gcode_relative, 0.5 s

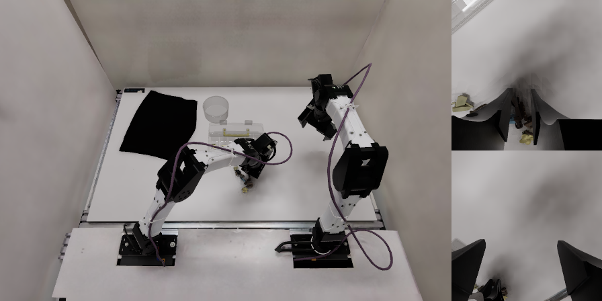R 388 -316 166, 29 -29 -91, -70 -71 1, 86. L 286 -80 17, 33 -24 -91, -57 -82 1, 23. Camera -183 23 954, 52 1 -85, 0 -100 -1

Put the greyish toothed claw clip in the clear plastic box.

T1 G91 G1 X0.0 Y0.0 Z0.0 A0.0 B0.0 C0.0 S85.7
T2 G91 G1 X0.3 Y0.2 Z0.2 A0.0 B0.1 C-0.2 S3.3
